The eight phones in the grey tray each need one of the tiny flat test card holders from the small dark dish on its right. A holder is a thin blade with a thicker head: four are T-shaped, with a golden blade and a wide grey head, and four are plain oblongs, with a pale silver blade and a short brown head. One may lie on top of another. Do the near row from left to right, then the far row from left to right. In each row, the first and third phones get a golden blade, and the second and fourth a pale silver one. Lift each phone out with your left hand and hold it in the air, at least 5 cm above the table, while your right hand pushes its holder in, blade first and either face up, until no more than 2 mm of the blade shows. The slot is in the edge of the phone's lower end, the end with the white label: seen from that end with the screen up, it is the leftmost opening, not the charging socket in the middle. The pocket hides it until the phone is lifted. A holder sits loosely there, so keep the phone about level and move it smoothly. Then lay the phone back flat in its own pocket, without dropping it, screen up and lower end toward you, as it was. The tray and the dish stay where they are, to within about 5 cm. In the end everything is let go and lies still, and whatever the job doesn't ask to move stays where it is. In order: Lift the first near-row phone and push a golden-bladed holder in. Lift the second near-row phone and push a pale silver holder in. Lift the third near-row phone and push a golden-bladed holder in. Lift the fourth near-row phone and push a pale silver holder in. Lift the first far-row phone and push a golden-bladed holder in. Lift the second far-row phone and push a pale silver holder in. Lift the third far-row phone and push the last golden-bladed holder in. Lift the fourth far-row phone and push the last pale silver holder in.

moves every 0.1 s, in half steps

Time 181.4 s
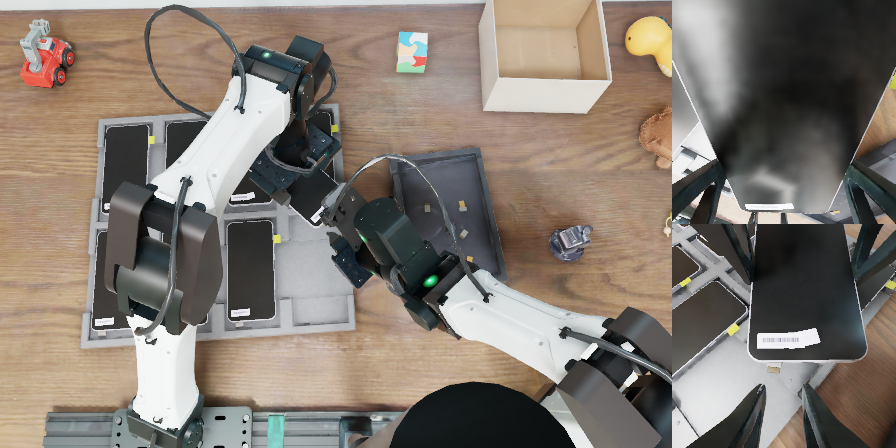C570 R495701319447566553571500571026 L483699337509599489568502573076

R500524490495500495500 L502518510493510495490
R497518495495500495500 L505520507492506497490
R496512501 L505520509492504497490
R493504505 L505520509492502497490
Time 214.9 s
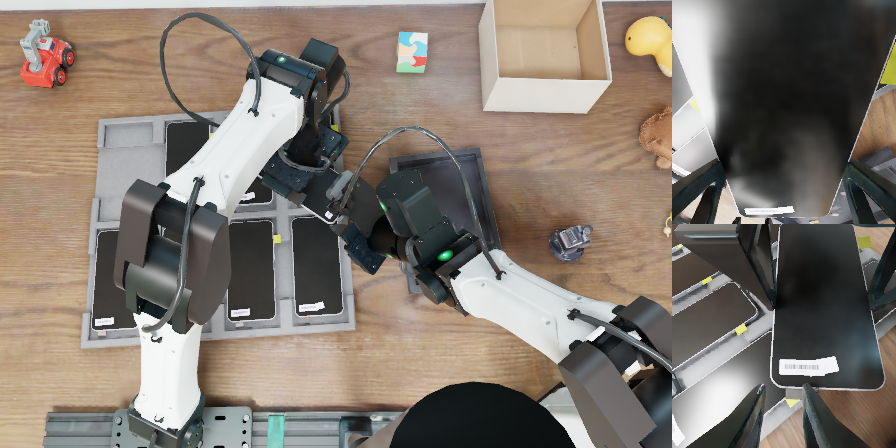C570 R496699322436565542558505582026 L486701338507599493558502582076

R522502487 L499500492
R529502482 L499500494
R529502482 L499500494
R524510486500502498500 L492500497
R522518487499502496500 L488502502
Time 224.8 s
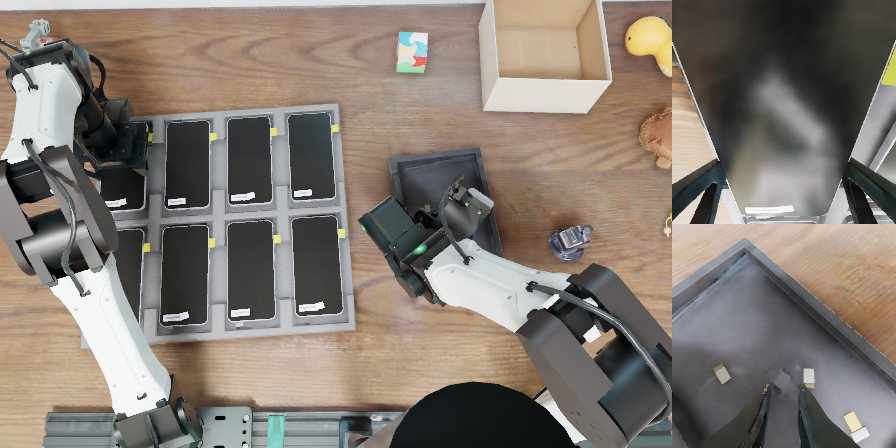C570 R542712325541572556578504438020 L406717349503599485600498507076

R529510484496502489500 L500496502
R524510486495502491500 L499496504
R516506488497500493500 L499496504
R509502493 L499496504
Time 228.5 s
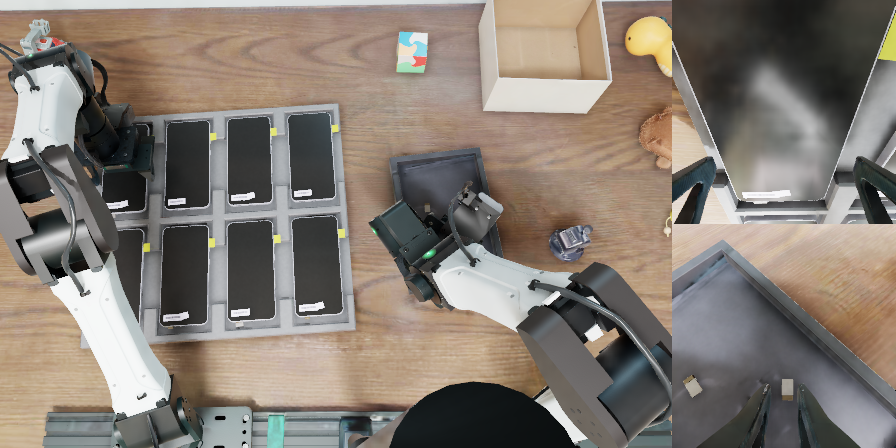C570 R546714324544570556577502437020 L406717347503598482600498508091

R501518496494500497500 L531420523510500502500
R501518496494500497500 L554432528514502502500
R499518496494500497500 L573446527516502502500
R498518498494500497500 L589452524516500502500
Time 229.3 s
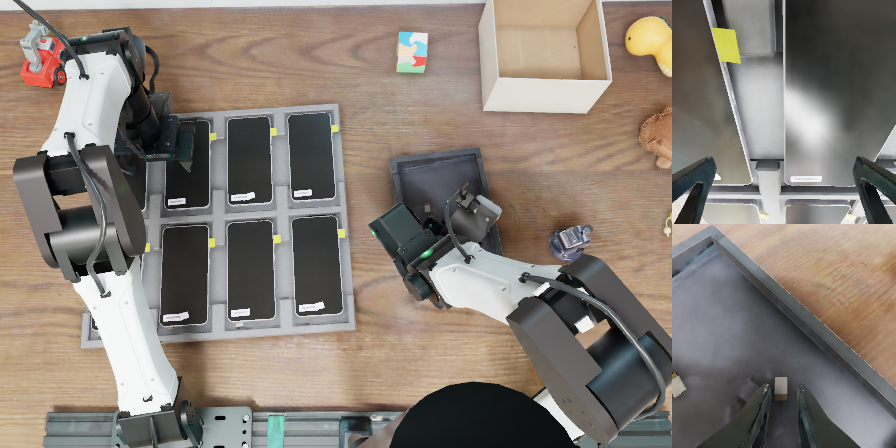C570 R547717324546571554577498437020 L424714350500599483600501506091

R495498503 L553474508510498498500
R495498503 L547470509510498498500
R495498503 L533468509511498496500
R495498503 L525474508511498496500
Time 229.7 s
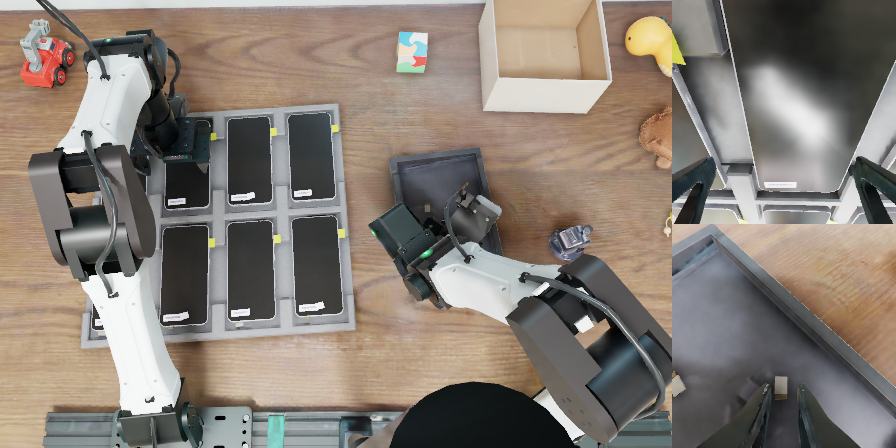C570 R547717324545571554577498437020 L429715350499599483600502506091

R495498503 L519476509511498496500
R497498504 L517480507509500495500
R497498504 L519482507509500495500
R497498504 L519486505509502495500
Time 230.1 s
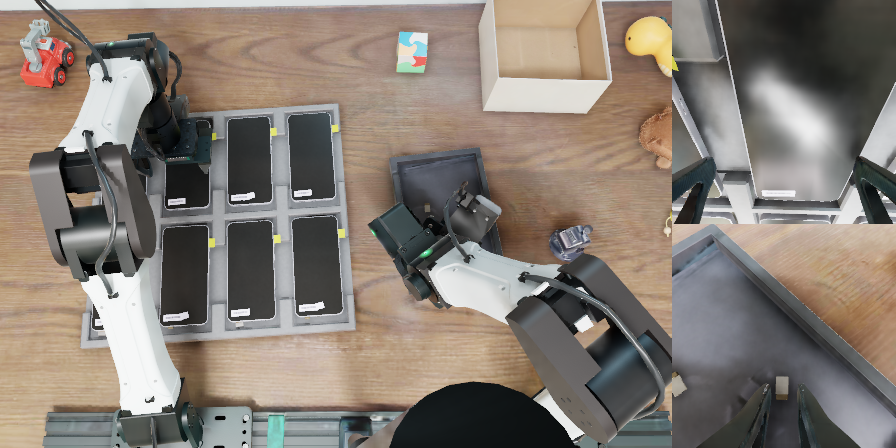C570 R547717324545571554577499437020 L429717351499599484600502507091

R498498502 L519486505509502495500
L517480505507502495500
L517480505507502495500
L519480505507502495500
L519482505505502495500
L517482505505502495500
L519480505505502495500
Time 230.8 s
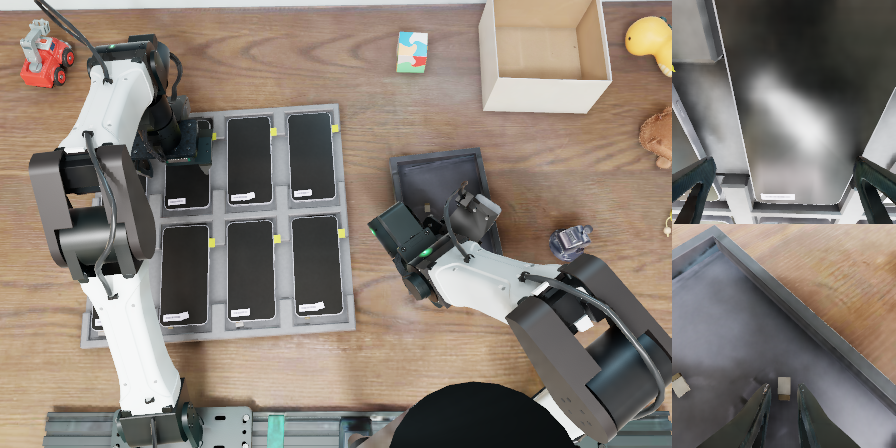C570 R547717324545571554577499436020 L429717351500599485600502507091

L517482505505502495500
L513482506505502497500
L501484504
L496488501
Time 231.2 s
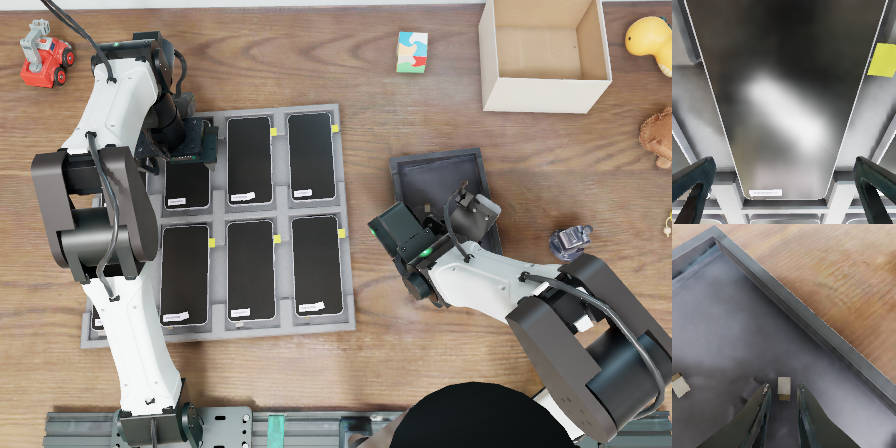C570 R547717324545571554577499436020 L432716351502599487600499506091

L496492501
L496496501
L496500501
L496500501
L496500501
L496500501
hold
L498506500
L500512498
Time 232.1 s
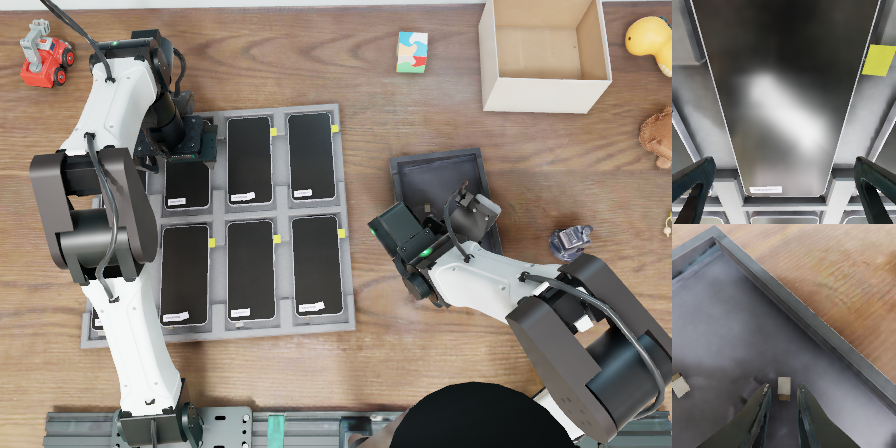C570 R547717324545571554577499436020 L432715352502599488600499506091

L501512494
R500504500500498500500 L501518492
R500508498 L499520494
R501508496 L499518494
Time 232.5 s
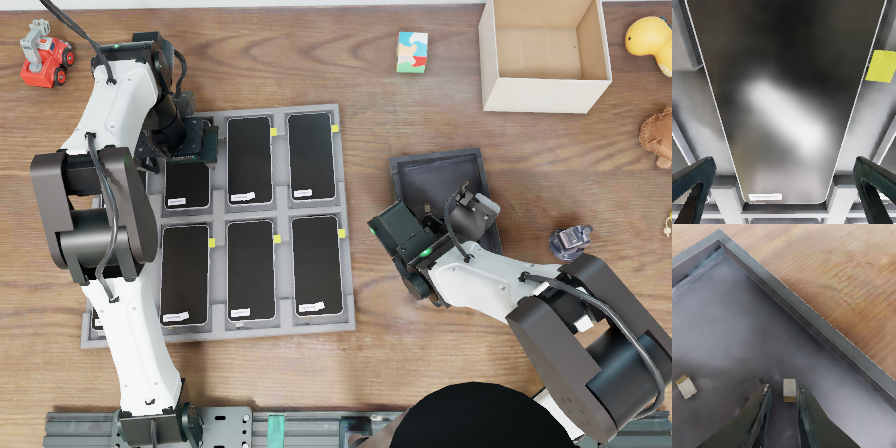C570 R546717325544571555577501436020 L432717352501599489600499506091

R503512492 L501520494
R505514491 L501524494
R505514491 L501522492
R506514489494496497500 L500522490
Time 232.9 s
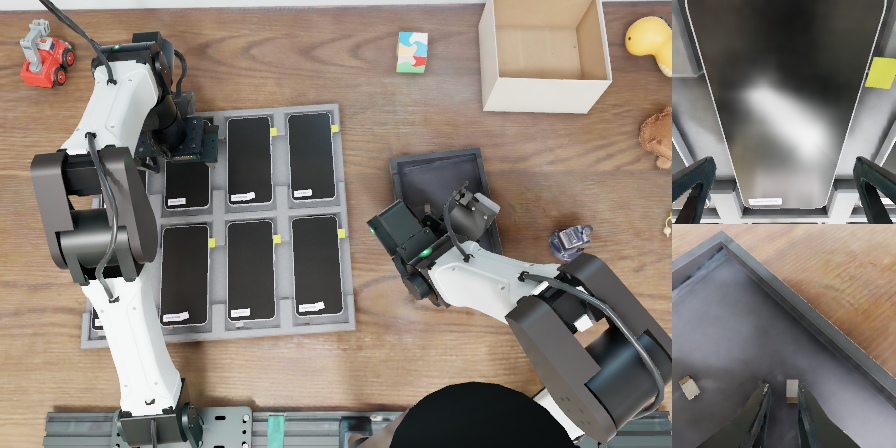C570 R546717325544570556577502436020 L432717353501599490600499506091

R506514489495496495500 L500522490
R508514487495498495500 L500520490
R508514485495498495500 L500520490
R508512487495498495500 L502520490
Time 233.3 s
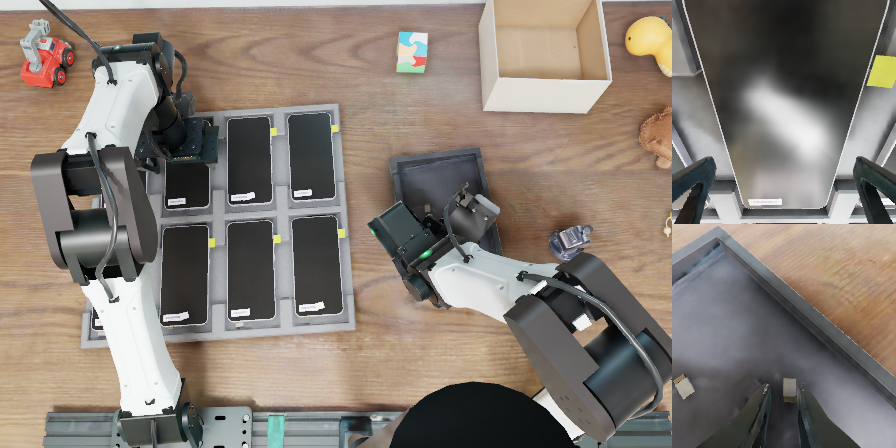C570 R546717325544571555577502437020 L432717353501599490600499506091

R505508493 L502518490
R501504496 L501516494
L501514494
L501512496
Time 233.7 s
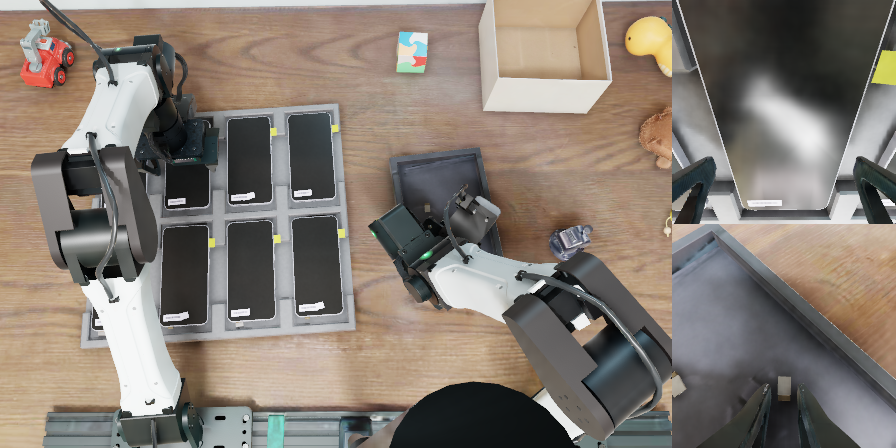C570 R547718324545571555578500437020 L432718352501599489600499506091

L501512496
L501510496
L500506498
hold
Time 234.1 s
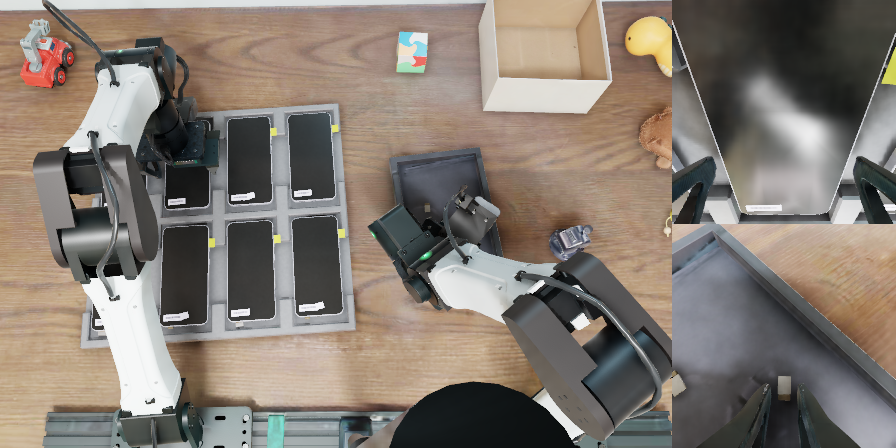C570 R547718324545571555578500437020 L432719351502599487600499506091

hold
hold
hold
R500502498500500500480 L500500500502500500469
R500502498500500500480 L500500502502500500469
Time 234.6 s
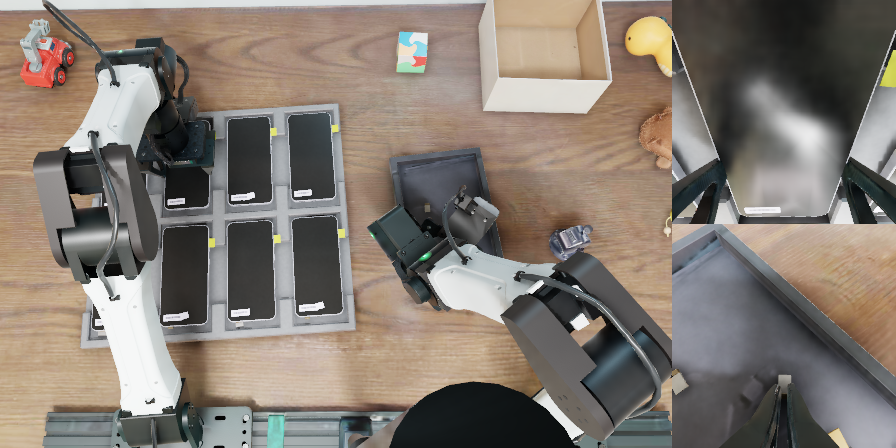C570 R546718324545570555578500437007 L432719352502599488600499506076

R502502498498500500494 L500500498500500500485
R502502498498500500494 L500498498500500500485
R502500500498500500494 L500500498500500500485
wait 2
R505480505 L500478498
R507458509 L500458498
R496434514504484503494 L520426499502484500490
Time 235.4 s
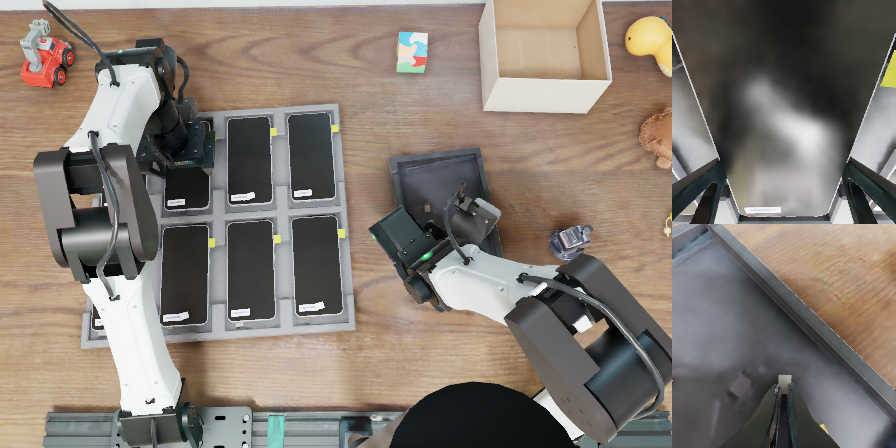C570 R548717322546572552579494439007 L432719350502599485600499507076

R480412527513470508494 L541394498504470501490
R464416525517462509494 L565398512514462502490
R462440510514462502494 L582406517520460503490
R458462500508462499494 L591414514522460501490
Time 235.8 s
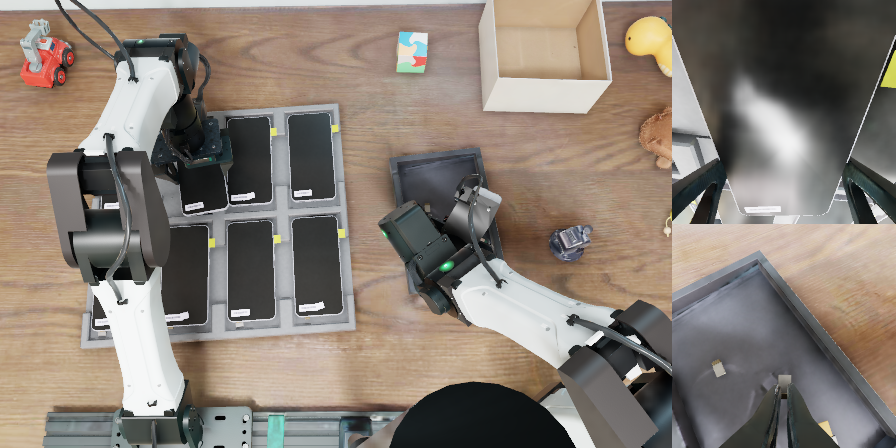C570 R544708324533570563588500453007 L442713347501598482598503522076

R465470501506474499494 L563428510518470499490
R461468502510474503494 L562438501514468498490
R453468501512472504494 L568446494510466498490
R446468496513466506494 L582446490510462498490
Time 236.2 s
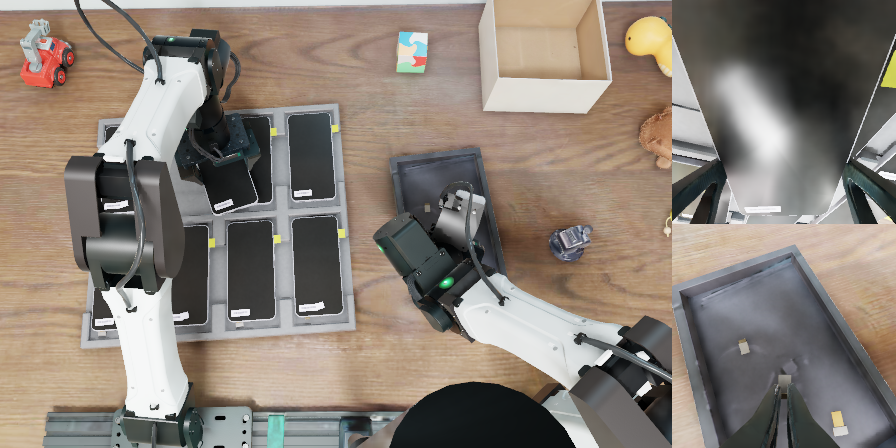C570 R539708322526569567594499465007 L450710346502599484594504534076

R460470500512476504494 L565444496513472496490
R462472498510476503494 L567442496515468496490
R456470497511474506494 L570442494515466496490
R446468494511468506494 L582442490512460498490
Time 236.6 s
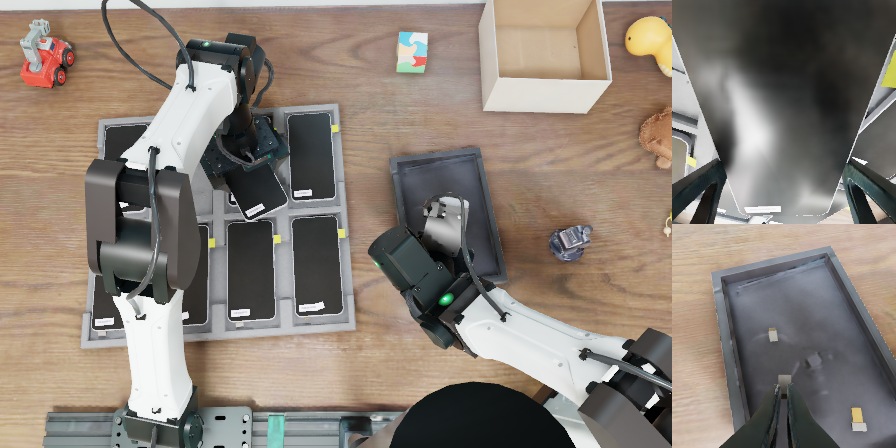C570 R533707321515568572598500479007 L461709343503599484588505547076

R460470498511476506494 L565446496513472496490
R456470497511474506494 L566448494513470496490
R448470494511468506494 L568448490513466496490
R446468494511468506494 L566448490513466496490
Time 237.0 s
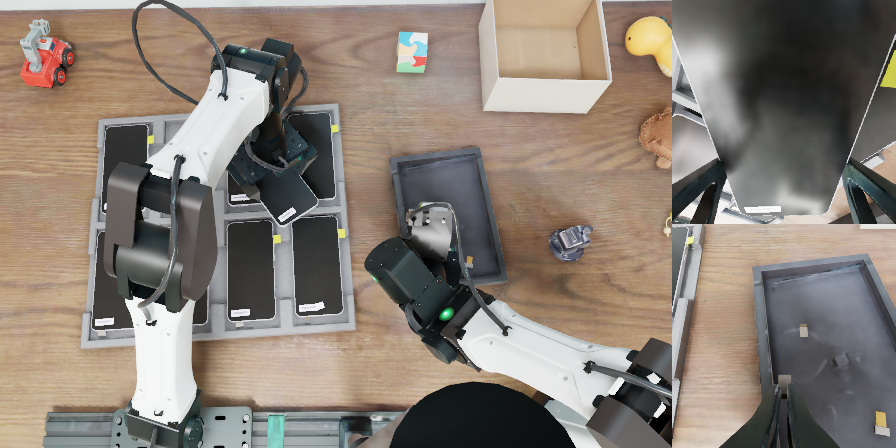C570 R526706318502566575600501496007 L474708340504599485580506560076

R437466490511460506494 L567448488513470496490
R429466487511454506494 L558450491513472496490
R420466484514448504494 L537452498513478494490
R416466483514446504494 L522454503513486494490
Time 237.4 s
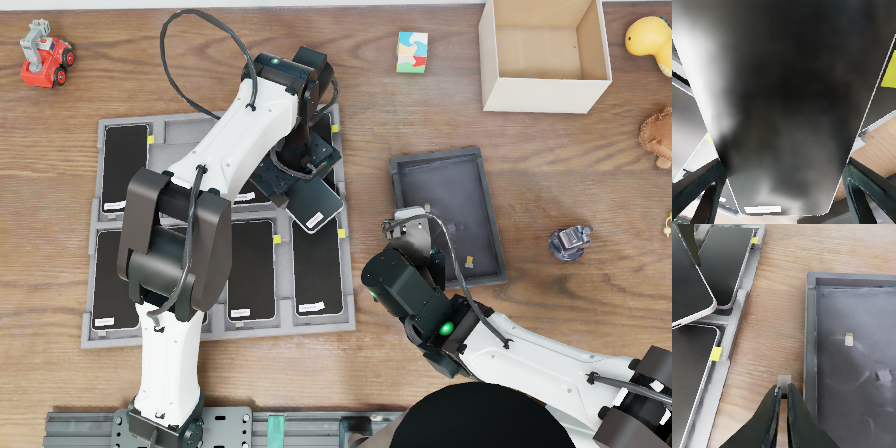C570 R515704316484562577598502519007 L482707337504599486572507569076

R417468489512446504494 L509452505511492494490
R422470496510450503494 L507452507511496494490
R438476499508458501494 L507452509513498494490
R445482504508466501494 L506452511513498494490
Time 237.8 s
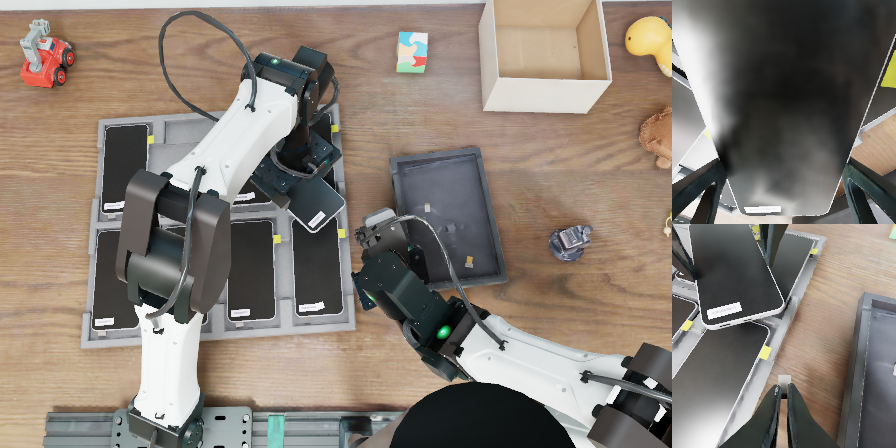C570 R506702314466560573591501541007 L482706337505599487571505571076

R450476513508470503494 L505458509511500496490
R453474517507476505494 L505472507509500497490
R456468522509480507494 L505488507
R456460526509484509494 L503494505
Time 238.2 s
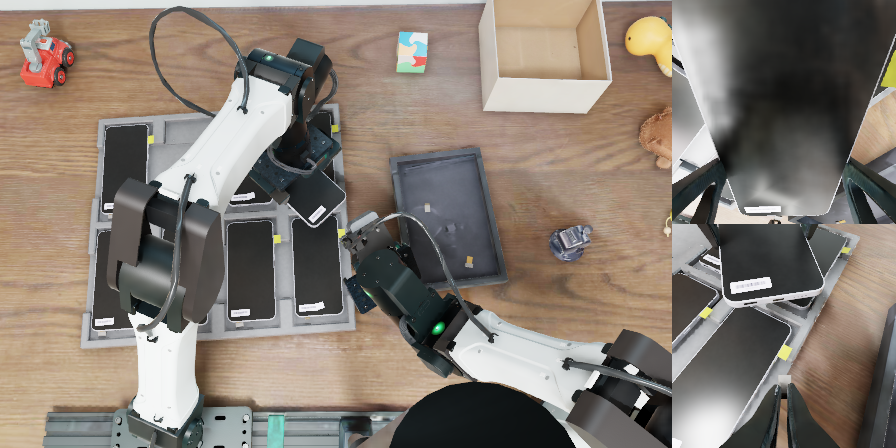C570 R502705314459561568585499552007 L482702338507599491570502571076

R457456528508488511494 L503496505
R459452530510494512494 L503496505
R461454530510496514494 L503496505
R465454531508498513494 L503496505
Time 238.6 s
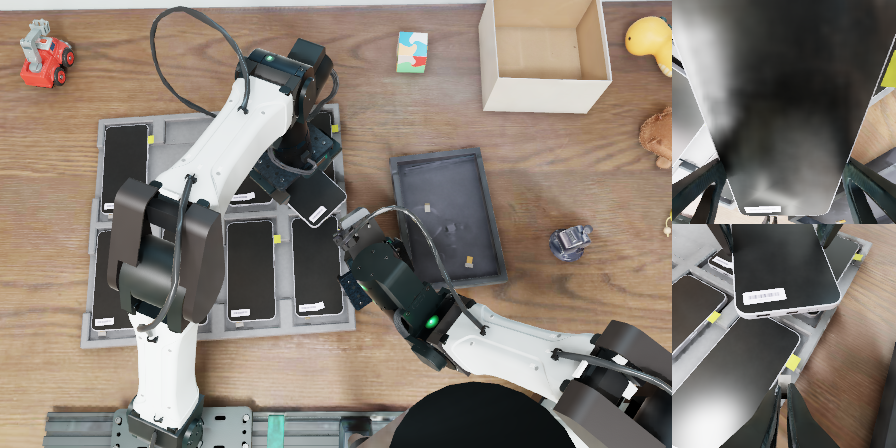C570 R500705315457561566583499555007 L483702338507599491570502571076

R469454528508500511494 L503496505
R474454524508500511494 L502496502
R478458523508500511494
R479460521508500511494
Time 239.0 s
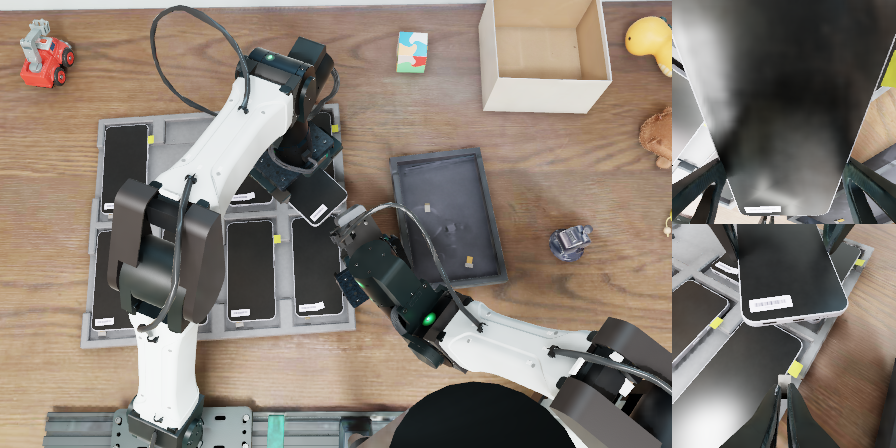C570 R498704316456560567583499556007 L483701338507599492570501571076

R479460521506500511494
R483464518507502509494
R490476511505502507494
R497488506
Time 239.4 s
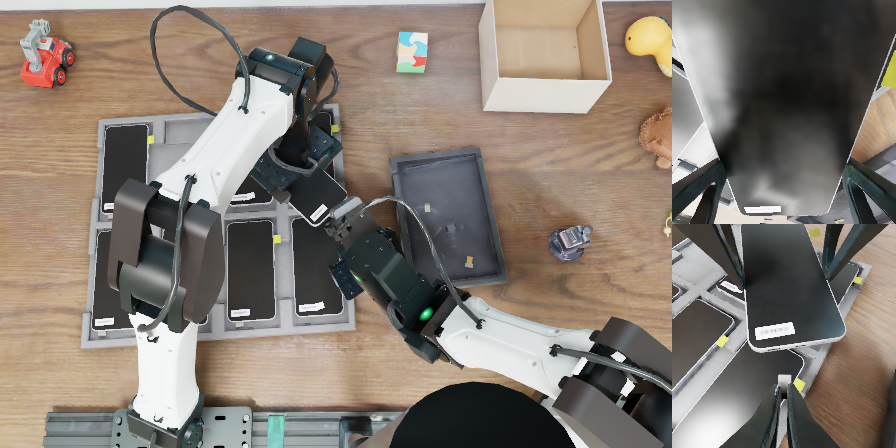C570 R496701318455558568583500555007 L483701338507599492570501571076

R497490504
R498492502
R498492502
R500494502
R500494500
R500496500
R500496500
R500496500
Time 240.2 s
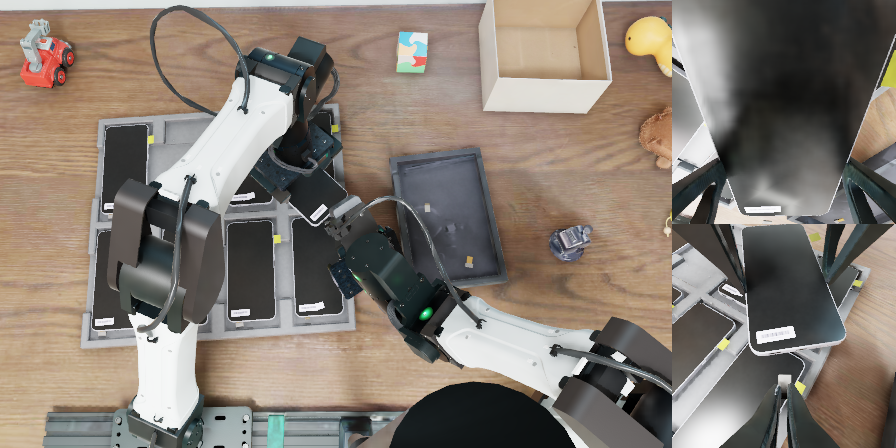C570 R496700318454557568583501555007 L483701338507599492570501571076

hold
hold
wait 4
L506502499500502500490
L511502496500504500490
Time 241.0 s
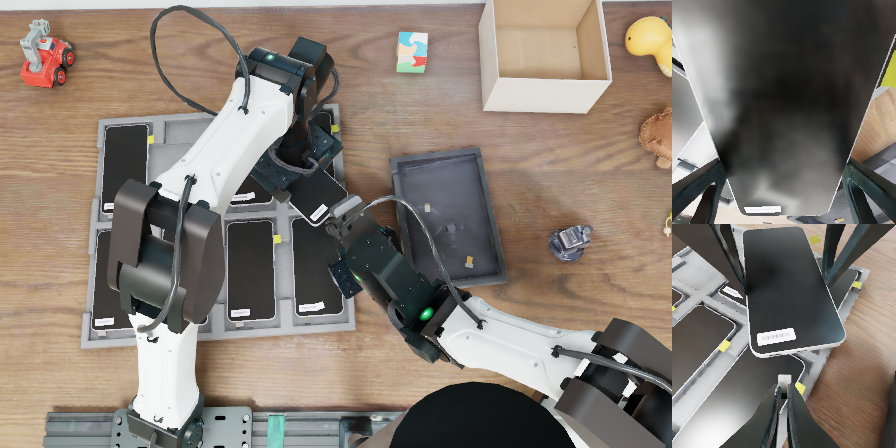C570 R496699318454556569583501555007 L483701338507599492571501571076

L515502492498506500490
L516502490498506500490
L513504494
L509506491498506500490
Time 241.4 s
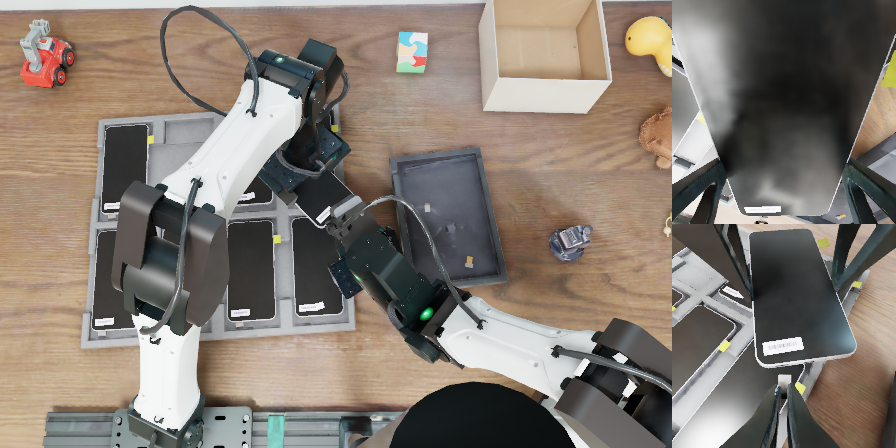C570 R496699318454556569583501555007 L486701338507599492573500569076

L509506491498506500490
L509506491498508500490
L507506491498508500490
L503506492498506500490
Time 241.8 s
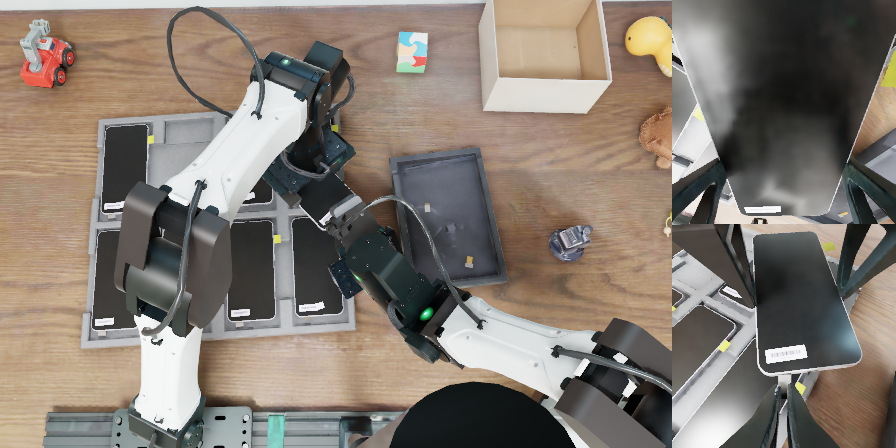C570 R496699318454556569583501555007 L487701337507599492574500567076

L501506494
L499506494
L499506494
L499506496
L499506494
L499506496
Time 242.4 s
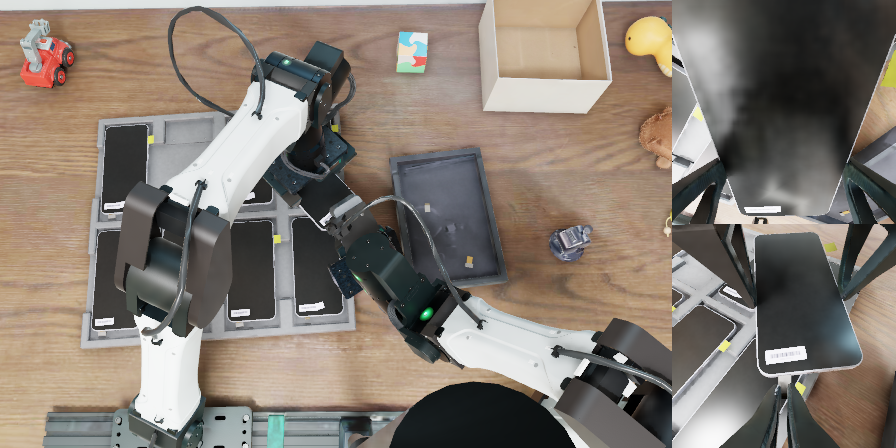C570 R496699318454556569583501555007 L488701337507599492575500566076

L499506496
L499506496
L499506496
L499506496
L499506496
L499506496
L494506497497492504490
L492506499495482503490
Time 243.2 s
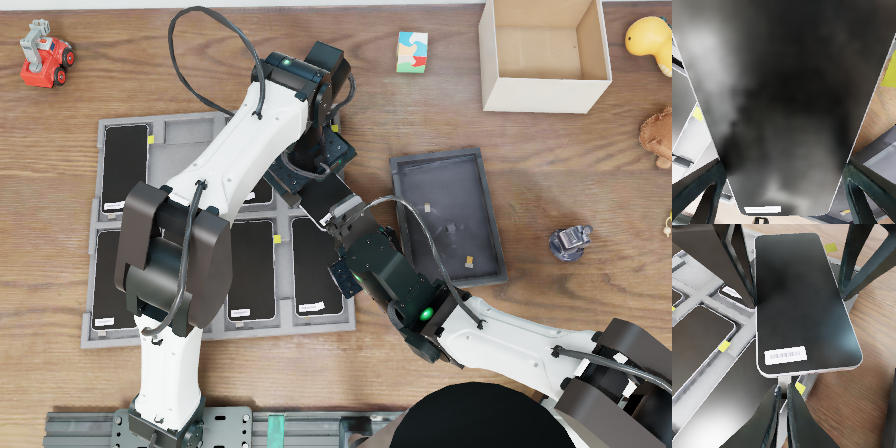C570 R496699318454556569583501555007 L488701337508599492575500566076

L490506502495472503490
L487506504495464503490
L485508504495462503490
R496502497 L485508504495460505490
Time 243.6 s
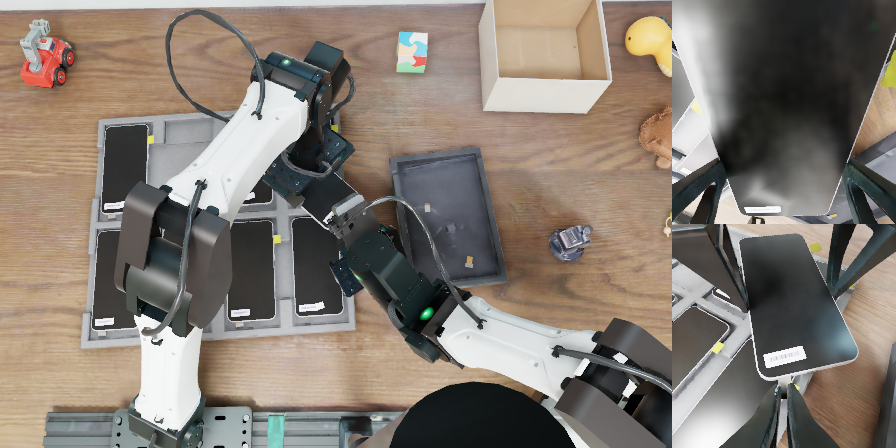C570 R497699319456556570585500553007 L488701337507599492568501573076

R495502495 L490508500495468503490
R493502495 L494508499495478503490
R493502495498494502494 L498506498498492502490
R493502495498494502494 L500506498500504500490
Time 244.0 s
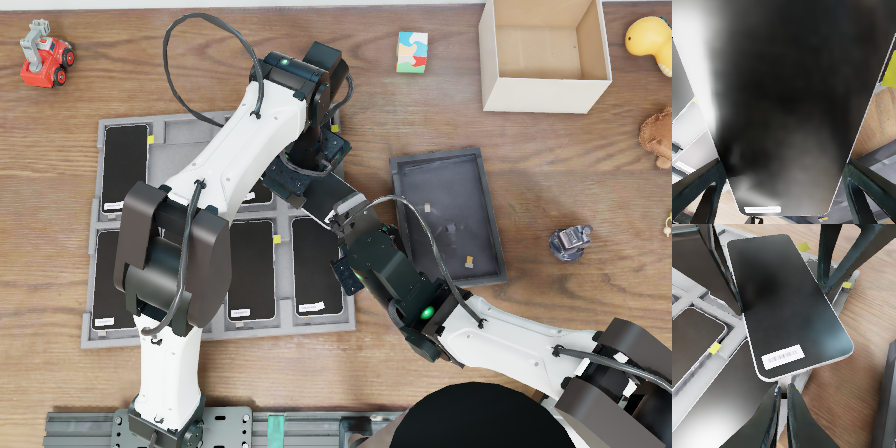C570 R497699319457556571585499553007 L487701336507599491562503579076

R493502495498494502494 L500506498
R493500495 L500506498
R496500497 L502504500
L502504500
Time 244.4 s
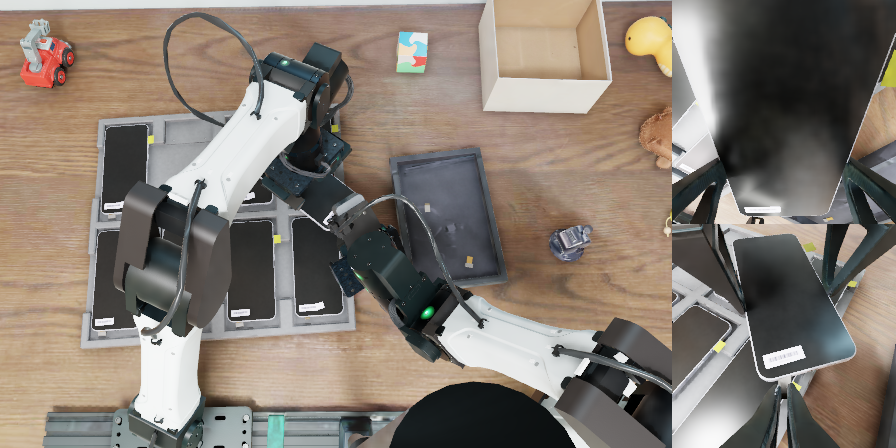C570 R497700319455556569584501554007 L487701336507599491564503577076

L502504500
L502504500
hold
L502502502
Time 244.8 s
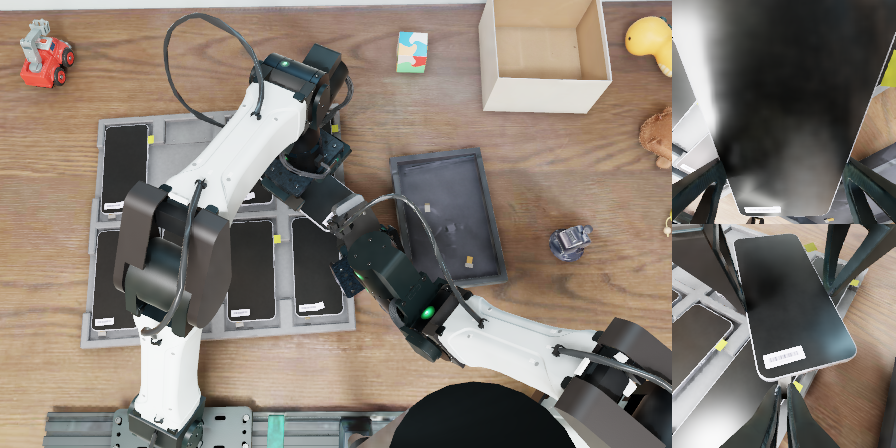C570 R497700319454557569584501555007 L487702336506599491564503577076

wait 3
R500498502498488502494
R500498502495476505494
R498498500495470503494 L500500500
R493496495496468501494
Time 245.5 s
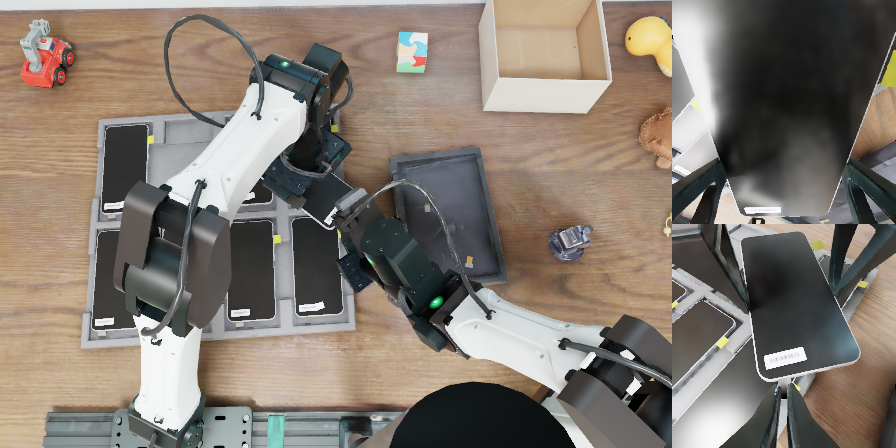C570 R497700320448558563579504562007 L487702337507599492563502578076

R492496497495468495494 L498498498
R492494501493468491494
R489492506491470491494
R487492508493474491494
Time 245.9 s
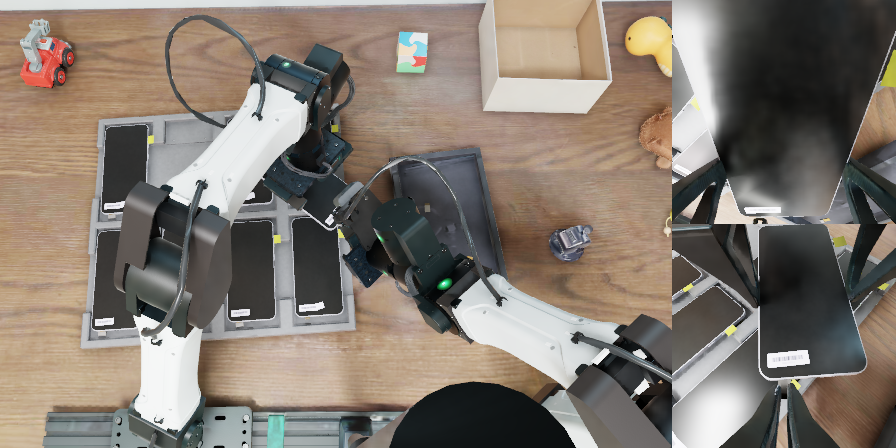C570 R498700320443563552570504572007 L487702336507599492563502578076

R484494510497482495494 L498498502
R486494514498488498494 L497498504
R485496516 L497498504
R485494516 L497498504
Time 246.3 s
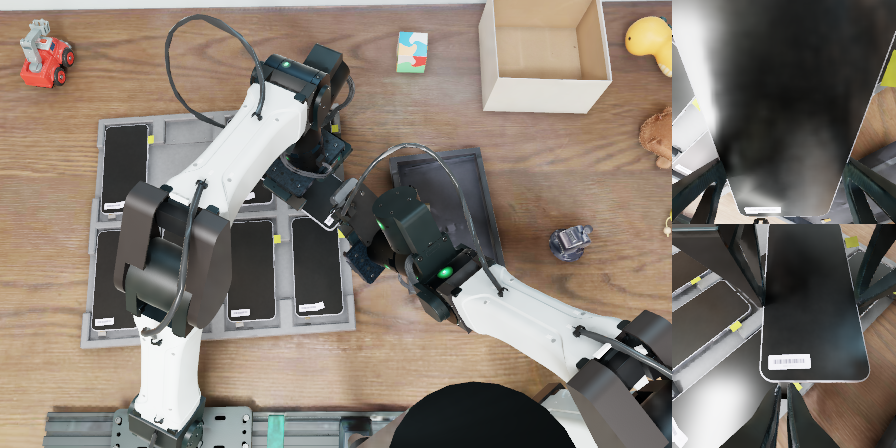C570 R497700320441565548565503576007 L487702336507599491563502578076

R487494516
R490494515
R492496515
R492496515
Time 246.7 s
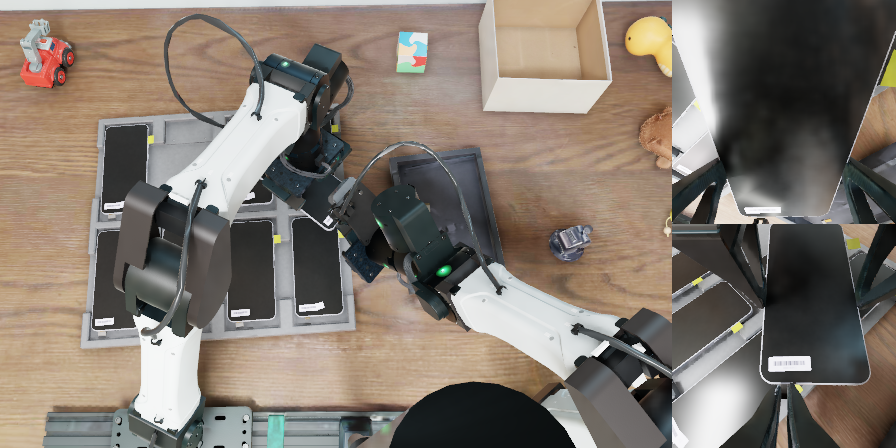C570 R497700320440565548565504576007 L487702336507599491563503578076

R492496515
R494496511
R499496508
R499498504
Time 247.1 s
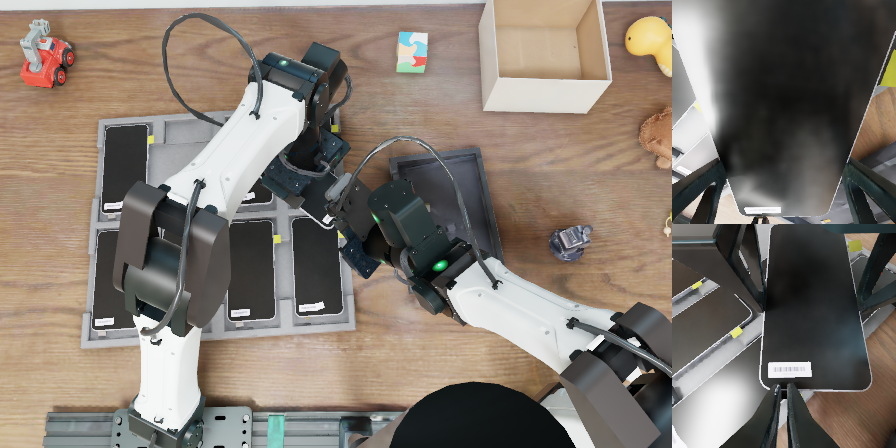C570 R496699321440565547564504576007 L486701337507599492563502578076

L504502499
L504502499
L504502499
L504502499
L504502499
L504502499
L504502499
R502498500502500500520 L504502499
R502498498500500500520 L504502499
R507500495502500500514 L503502496
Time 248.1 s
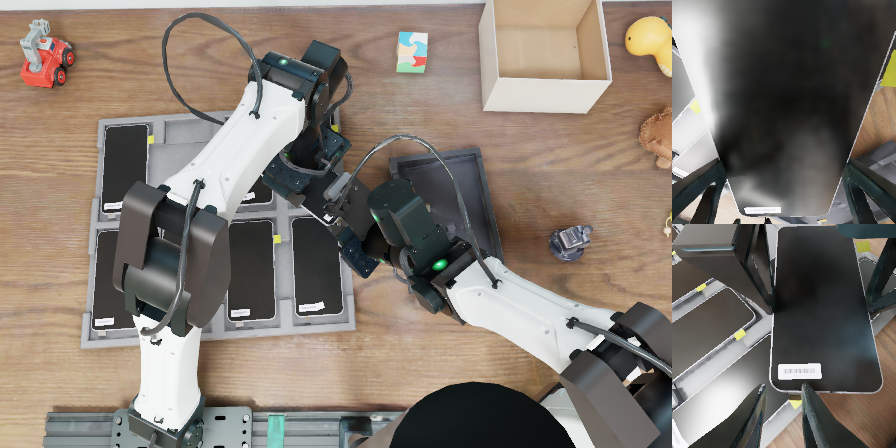C570 R495699321439564546563505577025 L487701338507600493563501578076

R515504492504502501500 L499504492
R522504485 L499504492
R532508477 L501504492
R537522469 L492504497
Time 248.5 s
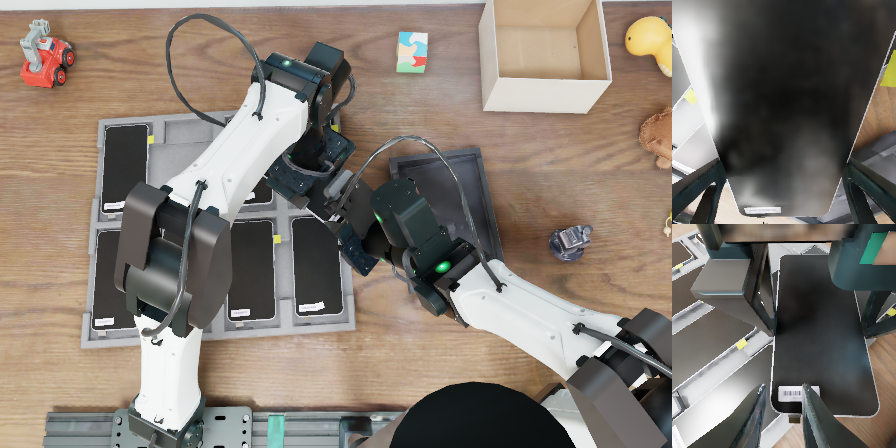C570 R495695322437560549563504577025 L489701336510599491563500577076

R534534473495502493500 L486504502501500506490
R532544477492502489500 L483504504501500506490
R530550476490500488500 L485504504
R530554478490500486500 L485504504
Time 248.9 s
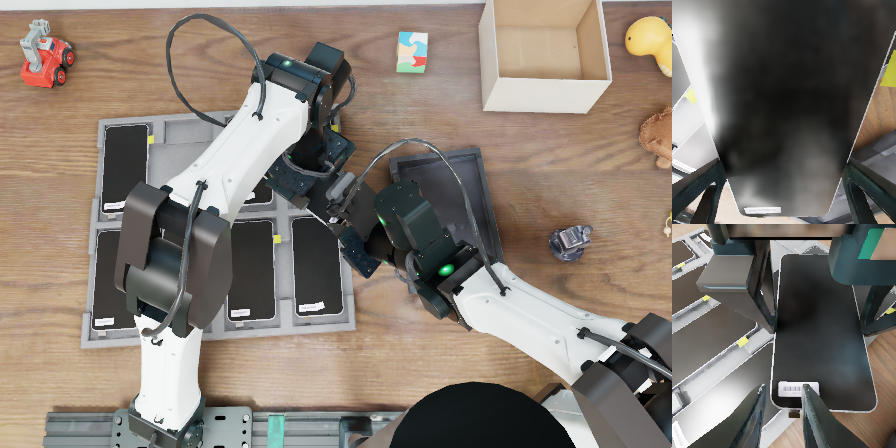C570 R495695321437560548563503578025 L489701336510599491563501577076

R530560476488500486500 L490504502
R530564476486500486500 L492504501
R530558476488502486500 L494504501
R530552478490502488500 L496504499
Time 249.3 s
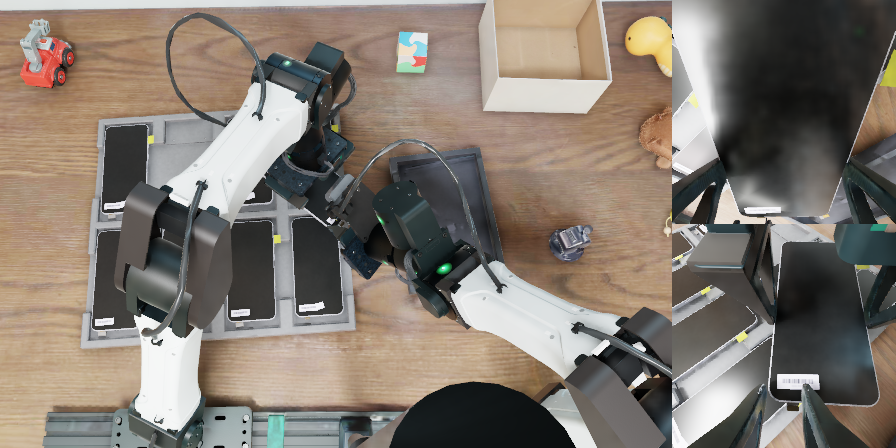C570 R495697321437562547562503579025 L488701336508599492564501577076

R530548478490502488500 L496504499
R530548478490502488500 L498504500
R530548478490502488500 L498504498
R530548478490504488500 L498504498
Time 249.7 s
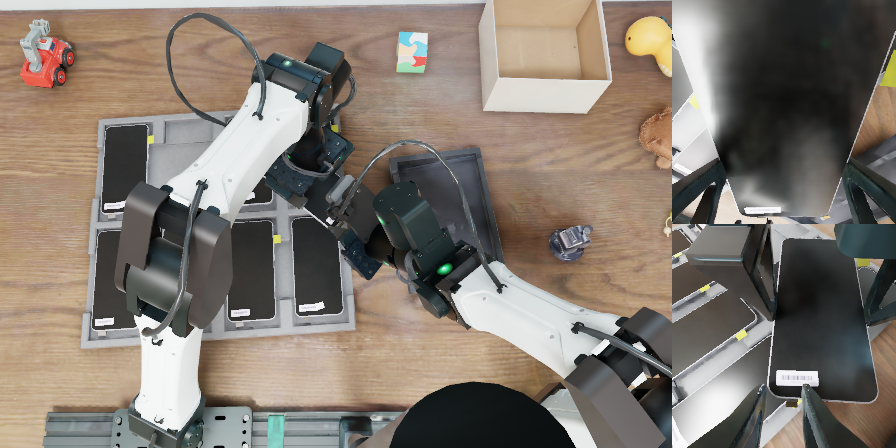C570 R496698321437562547562503579025 L488701336507599492564502577076

R527544480489504490500
R525538484491504491500
R513518496497502495500
R503498505
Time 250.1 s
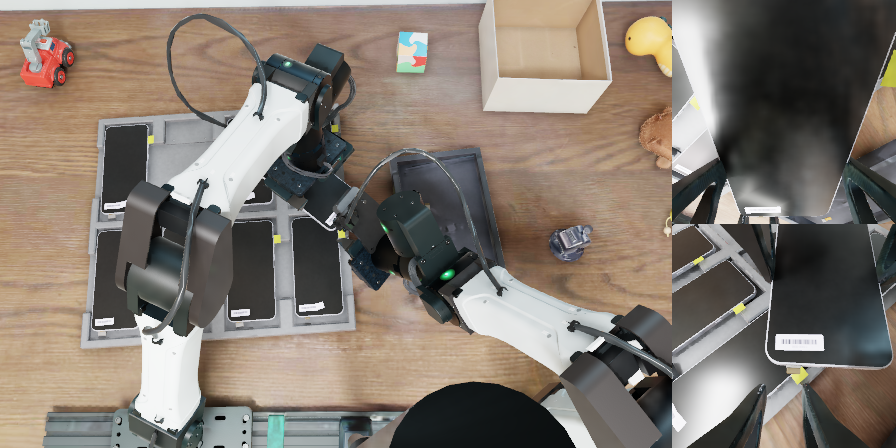C570 R499704318440567544562504578025 L488702336507599491564502577076

R501496504
R500496502
R498496502
R498496502 L502496502
R498496502 L502496502
R498496502 L502496502
R498496502 L502496502
R498496502 L502496502
L502496502
R497500504500502500475 L502496502
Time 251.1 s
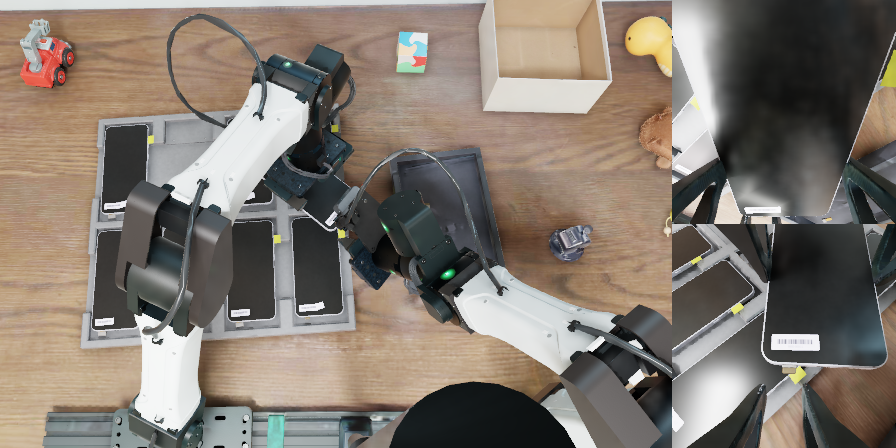C570 R499704318440567544562504578025 L487702336507599491564502577076

R499502506498504500475 L500496502
R495502507498504500494 L502496502
R489500506 L502496502
R487496508 L502496500
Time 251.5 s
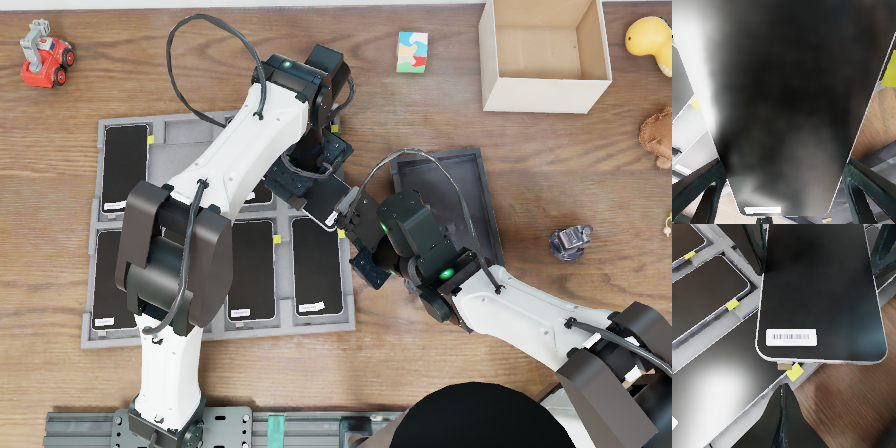C570 R500705318442568545563503577000 L487702336507599491564502577076

R486492512
R484488512 L502496500
R482486513
R480484513
